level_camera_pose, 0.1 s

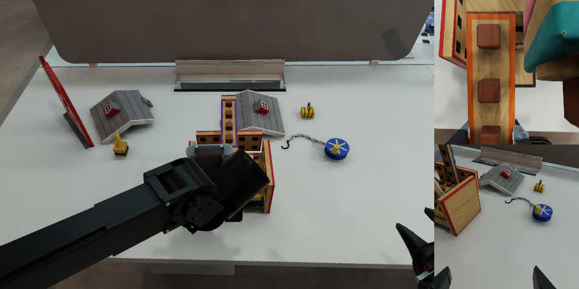R 306 486 235, -42 31 85, 90 1 44, 60. L -26 525 298, 1 85 53, 100 0 -1, 31. Camera 701, -3 77 64, 100 3 0
R576621309458531585590501544060 L493631325501585553600500499031

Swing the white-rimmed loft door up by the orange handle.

L493627329500588548600500498028
